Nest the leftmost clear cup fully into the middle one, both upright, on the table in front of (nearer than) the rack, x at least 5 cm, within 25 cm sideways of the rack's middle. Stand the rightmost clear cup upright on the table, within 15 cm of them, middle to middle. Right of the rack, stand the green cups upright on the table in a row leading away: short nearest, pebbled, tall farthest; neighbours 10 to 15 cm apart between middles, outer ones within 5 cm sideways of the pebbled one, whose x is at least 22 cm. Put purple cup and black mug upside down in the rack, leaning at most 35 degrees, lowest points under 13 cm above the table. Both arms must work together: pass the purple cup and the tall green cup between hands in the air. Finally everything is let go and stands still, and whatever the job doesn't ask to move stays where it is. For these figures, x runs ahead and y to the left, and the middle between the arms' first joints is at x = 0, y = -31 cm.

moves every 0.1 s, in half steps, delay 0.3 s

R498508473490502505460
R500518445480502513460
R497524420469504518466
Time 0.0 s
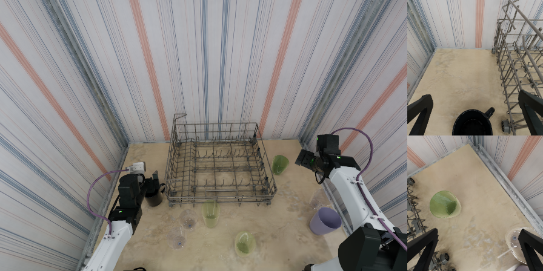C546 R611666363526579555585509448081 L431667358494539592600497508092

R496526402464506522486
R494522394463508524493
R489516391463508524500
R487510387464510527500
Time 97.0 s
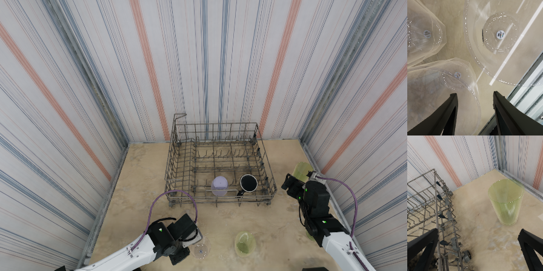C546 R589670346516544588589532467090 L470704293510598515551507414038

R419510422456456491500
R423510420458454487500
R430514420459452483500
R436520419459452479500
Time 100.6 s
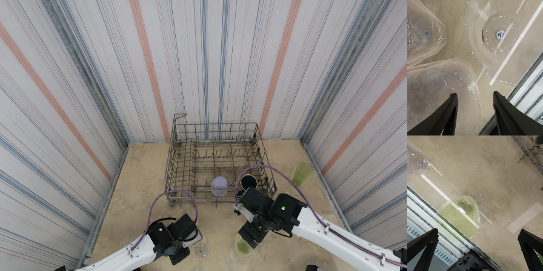C546 R538679302486598512570501571090 L470704293510598515551507414038

hold
R498498503
R498498503
R498498503
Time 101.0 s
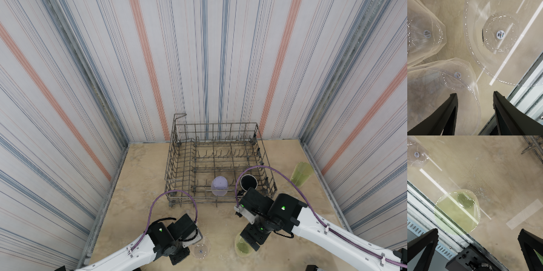C546 R539680300488599510570501572090 L470704293510598515551507414038

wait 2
R503522499502502501460 L502498501500500500462
R507546497502502501460 L502498501500500500462
R504568498502502501467 L502498501501500498485
R494576506503502502487 L500500500501500498495
R483572515506502506493 L502500501501500498495
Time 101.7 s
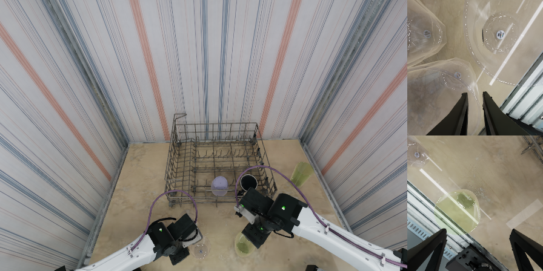C546 R540681300489599509570501572051 L470704293510598514551507414006

R477570521507502507500 L502500501501500498495
R481552519506502506500
R483536515504502505500
R487522513 L502474501
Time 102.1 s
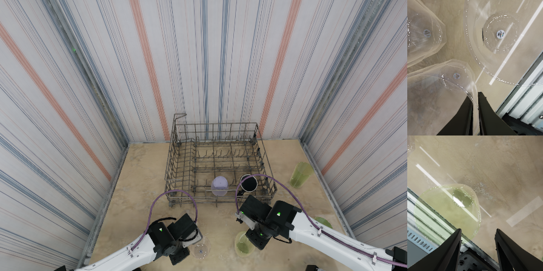C546 R541692299490599509570501572039 L470704293510598514551507414006

R493518507 L502446501
R497520505 L494426491494490501495
R498520503 L481420478485482505495
R499516502 L466422468476472511495
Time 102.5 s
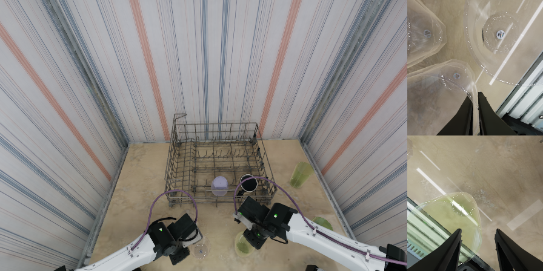C546 R539694300487599510570501572039 L471702294511598515551508414006

R499510502 L459420464469464516495
R499504502 L474422481473470513495
L486428500480476513495
L491444506484484511495
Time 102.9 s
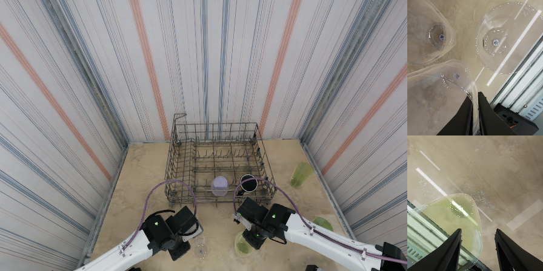C546 R539696301487599510570501572039 L472686294510599513560505420006

L500450519490492508495
L506454532494496506495
L502468523495498504495
L508474531500504504495
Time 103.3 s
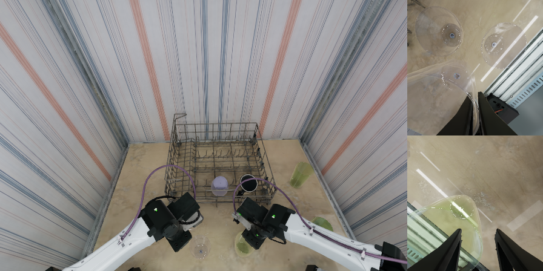C546 R538696301487599511570501572039 L474675299508599512565504424006

L511476535500508504495
L508480531500508504495
L508488536502508504495
L507494533502510504495
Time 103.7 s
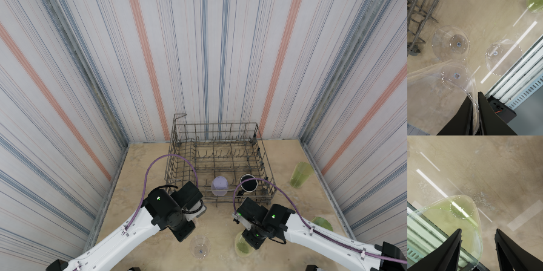C546 R538696301487599511570502571039 L477670304509599513565504424006

L510494540503510502495
L507496533503508502495
L500508522503504502495
L499514516
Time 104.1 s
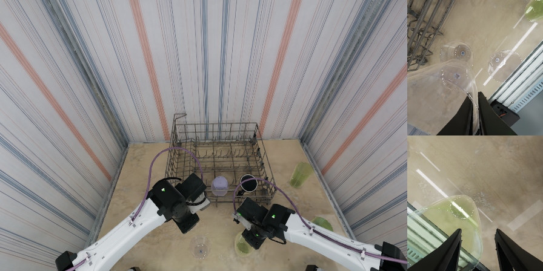C546 R538696301487599511570502571039 L480669308510599514562505421006

L499520516
L496528514
L494530513
L494528513
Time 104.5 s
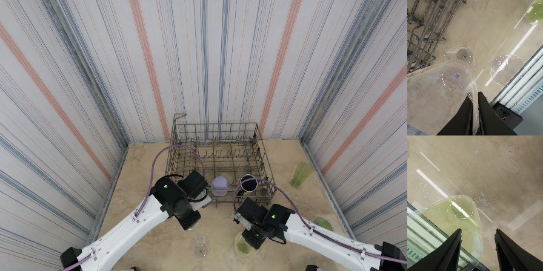C546 R538696301487599511570502571039 L481670310510598515561506421006

L494526513
L494522513
L494516510
L492510509
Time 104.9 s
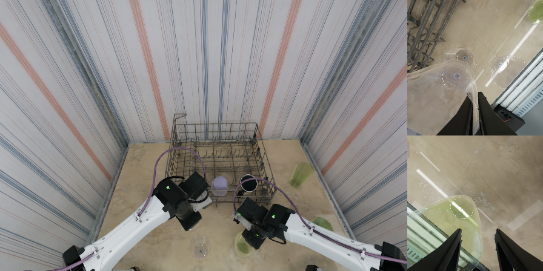C546 R538696301487599511570502571039 L482673310510598515560506420006

L490510508
L490510508
L490510508
L491508506
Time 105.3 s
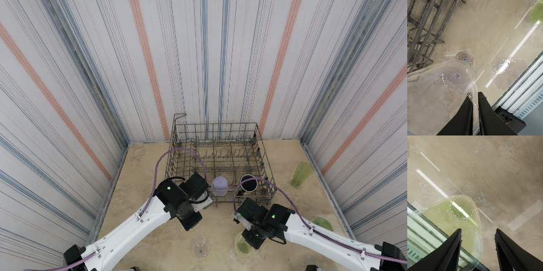C546 R538696301487599511570502571039 L482673311510598515560506420006

L494504506
L496502502
hold
hold
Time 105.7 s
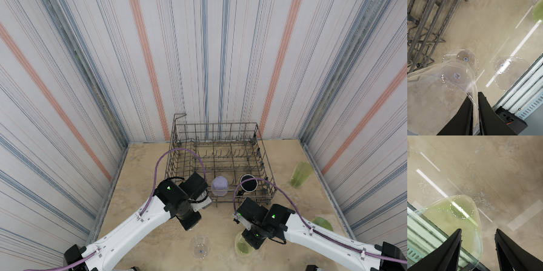C546 R538696301487599511570502571039 L481674312509598515560507420006

hold
R500500500500500500461 L503514502
R500500500500500500462 L507526507
R500500500500500500485 L511536509
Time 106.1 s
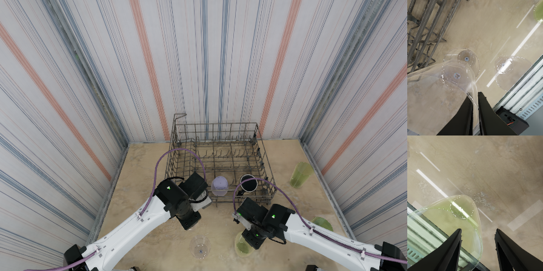C546 R538696301487599511570502571039 L481674312509598515560507420006

R500500500500500500495 L514538511
R500500500500500500495 L514540511
R500500500500500500495 L512542508
L510542506
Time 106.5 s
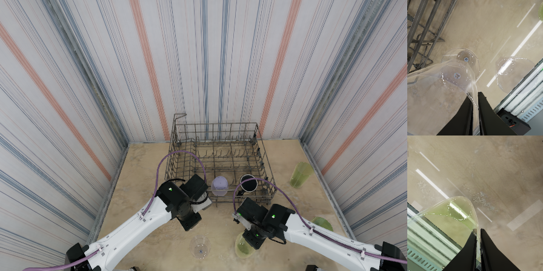C546 R539696301487599511570501571005 L481680312508598515560507420006

L510542506
R500470500 L508540505
R500440500 L509540504
R497440501 L508528503
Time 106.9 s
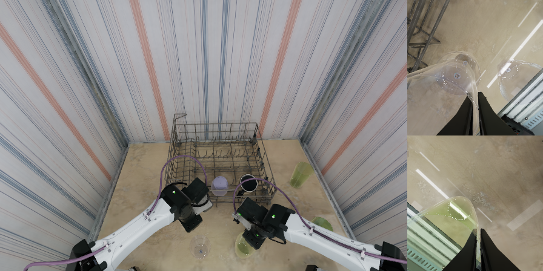C546 R539696301487599511570501571005 L481685313508598515560507420006

R518432509498510499495 L508524503
R548436510493522493495 L508522503
R551442509493522493495 L506520502
R563448512493530493495 L506514502
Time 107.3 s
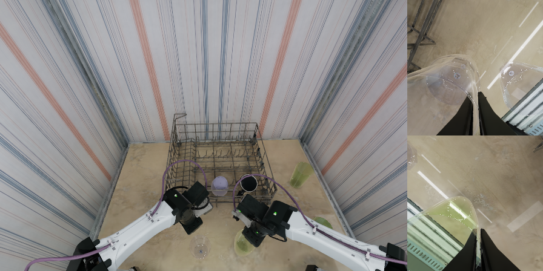C546 R538690302487598512570501571005 L482690313509598516560507420006

R575458510490536489495 L506508502
R587458513490544489495 L506508502
R587458516492546490495 L507508500
R588464514492548490495 L507508500
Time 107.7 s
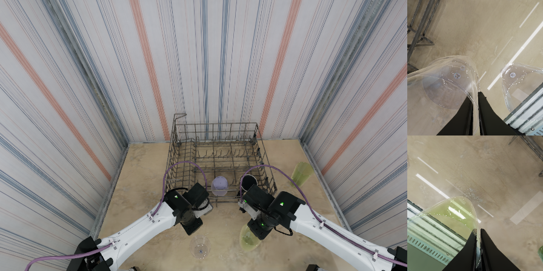C546 R546684305492599509581501559005 L481692313509598516560507420006

R588466514495548490495 L506508502
R588468514496550488495 L506506502
R588468514498550489495 L504506500
R588470514498550489495 L504506500
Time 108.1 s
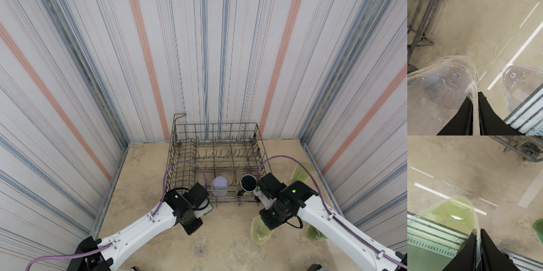C546 R559681310497600505593500536005 L482692313509598516560507420006

R588474514498550489495 L504506500
R587476516498550489495 L504506500
R585478516498550489495 L504506500
R584478518499550490495 L504506500
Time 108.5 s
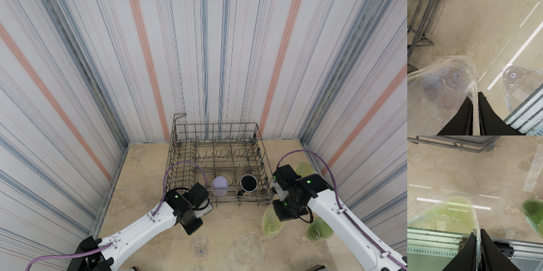C546 R574678314502600504600497505005 L482692313509598516560507420006

R582478517501550491495 L504506500
R581480519504550491495 L504504500
R578482519505550492495 L504504500
R578484524507550493495 L504504500
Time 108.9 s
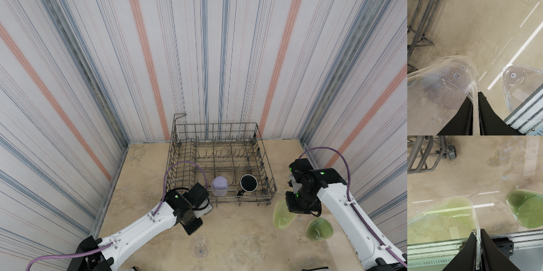C546 R585677318505600503598495481005 L482692313509598516560507420006

R578486531510550495495 L504504500
R579488539513550494495 L504504500
R579488543516550494495 L504504500
R580492549519550493495 L504504500
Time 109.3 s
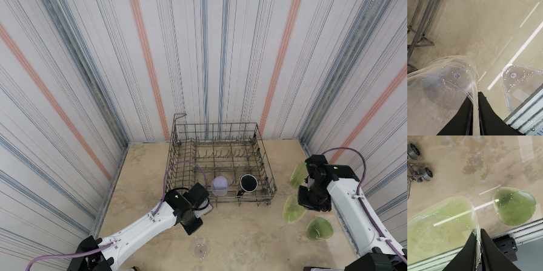C546 R598677321507600501588494453005 L482692313509598516560507420006

R585494549520552494495 L504504500
R585504549521550492495 L504504500
R585510549521548492495 L506504499
R565526544519536493495 L506504499
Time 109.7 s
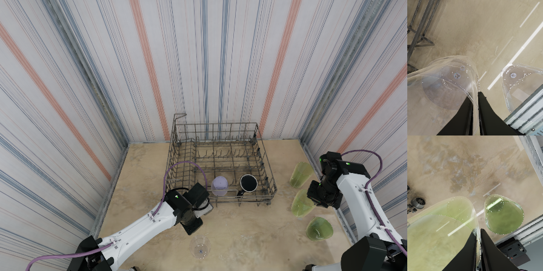C546 R609679325508600503572496431005 L482692313509598516560507420006

R548538536516524494495 L504504500
R529534526513514494495 L504504500
R519534519510508495495 L504504500
R515528517510506495495 L504504500
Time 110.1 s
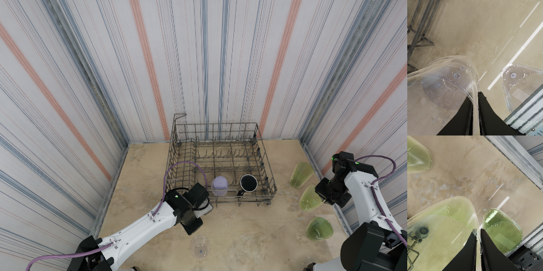C546 R617684329510599507560499420005 L482692313509598516560507420006

R515526517508504495495 L504504500
R514522516508504495495 L504504500
R515518514508504495495 L504504500
R512518510505504496495 L504504500
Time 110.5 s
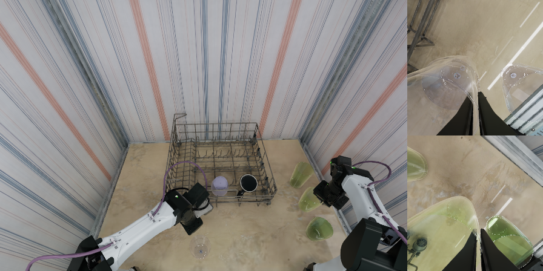C546 R618690330511599507558500418005 L482692313509598516560508420006

R512514510505502496495 L506504499
R512512510505502496495 L506504499
R511514509505502496495 L504504500
R512512508 L504504500
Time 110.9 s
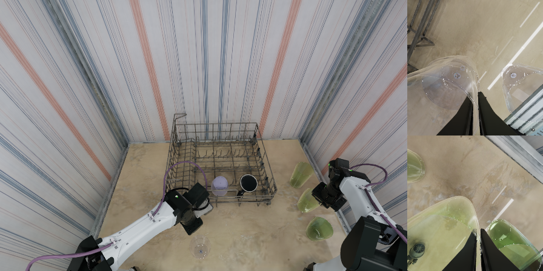C546 R618694330511599508557500418005 L482692313509598516560508420006

R512506508 L504504500
R511502509 L504504500
R512498508 L504504500
R510498506 L506504499
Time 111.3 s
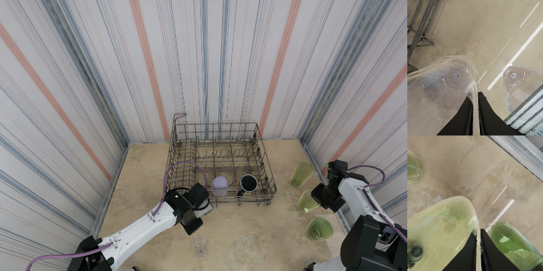C546 R618695330511599509557501418005 L482692313508598516560508420006

R510500506 L506504499
R508500505 L504504500
R507500504 L504504500
R504498500 L504504500
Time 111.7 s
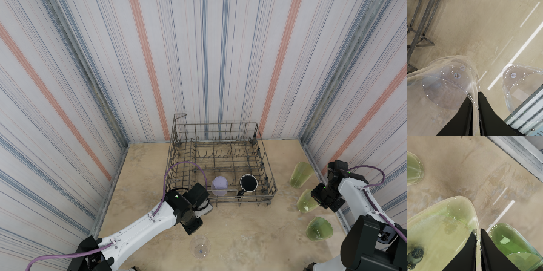C546 R619695331512599510557501418005 L482692313508598516560508421006

R504498500 L506504499
L504504500
L504504500
L504504500
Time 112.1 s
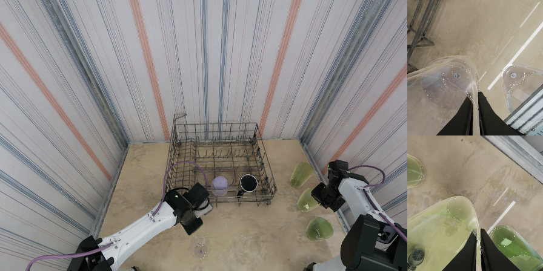C546 R619695331512599510557501418005 L482692313508598516560508421006

L506504499
L506504499
L504504500
L504504500
R500498500500500500540 L504504500498502499540
R500498500500500500540 L506504499498502499540
R500498500500500500540 L504504498498502499540
R500498500500500500540 L500498493497502501540
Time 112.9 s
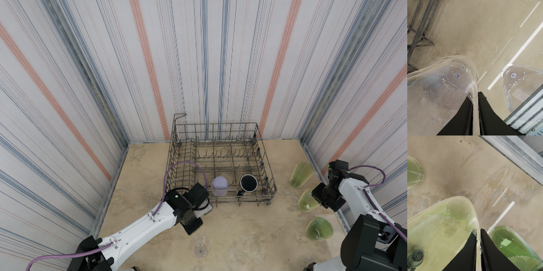C546 R620695331513599510557501418031 L482693314509598516560508421032

R500498500500500500540 L497496493497500501540
R500498500500500500521 L497496493497500501521
L497496493499500502505
L497496493
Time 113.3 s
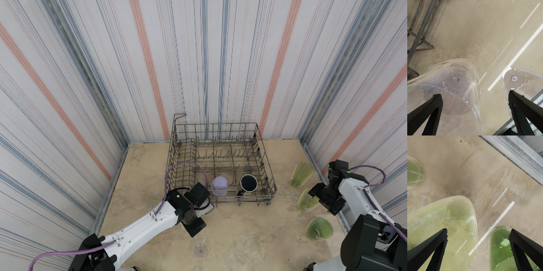C546 R620695331513599510557501418088 L482693314509598516560508421089

L498496496
L498496496
R497476498 L497474493
R493454496 L494452491
R492424495 L493418488503502499500
R485406483499502502500 L495394490507502497500
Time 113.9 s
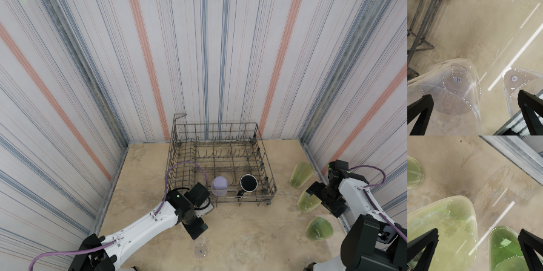C546 R620694332513598511557502418090 L482693314508598515560507420091

R482392476 L493380488504502498500
R482386472493498503500 L491378487497500501500
R483420468491498503500 L488418485495500504500
R480460464488498504500 L486464484491500506500
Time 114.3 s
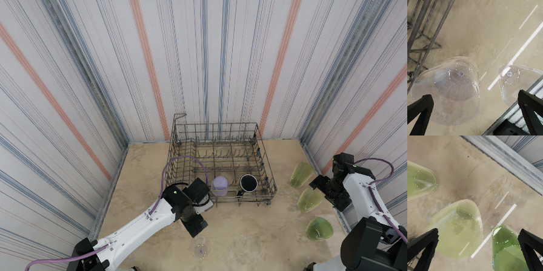C546 R621680335515598515555504417090 L483677314511598519560508421091

R477498462484498506500 L482506484489500510500
R482502469487496506500 L488508490492500509500
R485500479492498505500 L494504494495500504500
R487500482493498503500 L497504498
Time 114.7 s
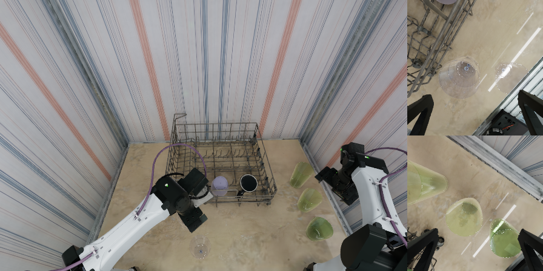C546 R621672334515598514555504417090 L482669313511598518560508420091

R490498486
R492498490
R493496496
R495496497 L502496501
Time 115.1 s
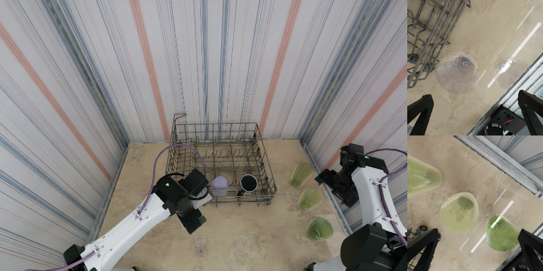C546 R620673331513599511555502417090 L481670312509598516560508420091

R496496500 L502496501
R497496501 L502496501
L503498499
hold
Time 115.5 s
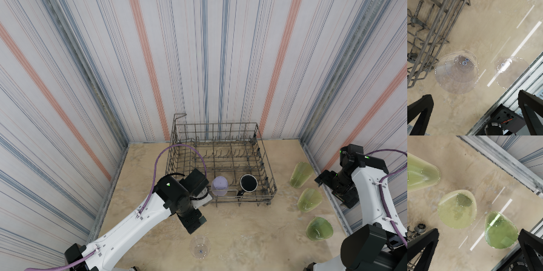C546 R619673331513599510555501417090 L481670312509598516560508420091

hold
hold
hold
hold
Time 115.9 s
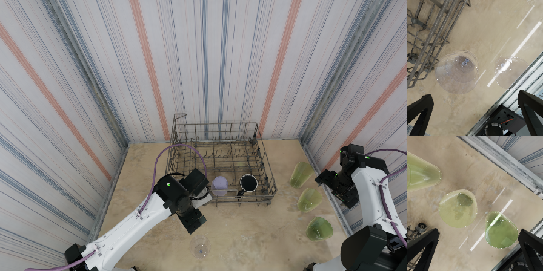C546 R619672331513599511556502417090 L481670312509598516560508420091

hold
hold
hold
hold
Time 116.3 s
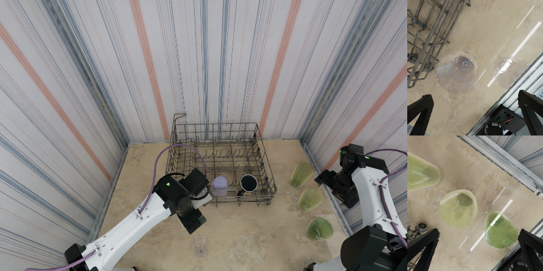C546 R619672331513599511556502417090 L481670312509598516560508420091

hold
hold
hold
hold
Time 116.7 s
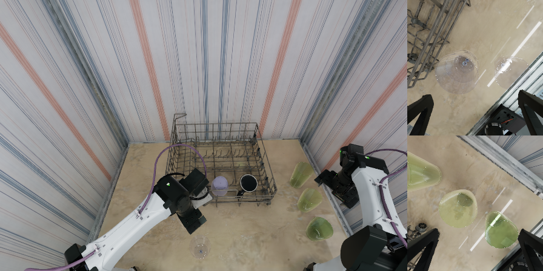C546 R619672331513599511556502417090 L481670312509598516560508420091

done
